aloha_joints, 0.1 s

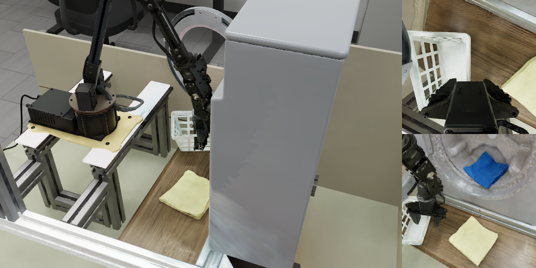R joints 15 18 46 29 31 -35, 211 93 56, -9 19 -98, 40 -89 -21, 43. Camera 486 -612 705, -28 71 -64, 93 36 0
[0.265, 0.311, 0.799, 0.506, 0.538, -0.607, 0.77]

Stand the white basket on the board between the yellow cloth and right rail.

[0.265, 0.310, 0.799, 0.509, 0.537, -0.609, 0.00]
